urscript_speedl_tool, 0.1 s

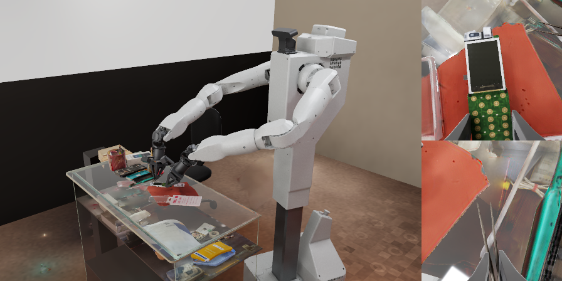R -281 833 1735, -11 94 -33, -81 11 57, 9. L -208 818 1626, -62 79 2, 12 6 99, 35. Base. Camera 860, 0 34 94, 100 0 0

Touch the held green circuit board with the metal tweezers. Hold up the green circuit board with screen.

speedl(in_tool([0.094, -0.109, -0.124, 0.16, 0.05, -0.23]), a=5) # right
rq_move(255) # right
speedl(in_tool([-0.020, -0.013, -0.009, -0.05, 0.18, 0.12]), a=5) # left
rq_move(191) # left
set_base([0.000, 0.000, 0.00])
